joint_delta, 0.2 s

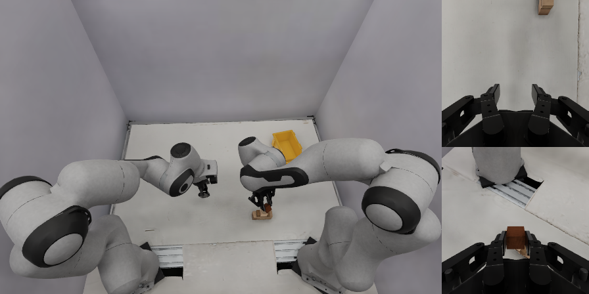R joints 36 -9 -45 -148 -2 109 147, 210 -166 157, -44 -30 -85, -54 84 -1, 27. L joints -4 -19 22 -161 -5 152 9, 288 89 171, 1 -22 -97, -100 -1 0, 50. Camera -151 49 1168, 55 -2 -84, -3 -100 1

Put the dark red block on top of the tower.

R493492507489500525498473 L500500500500500500500501
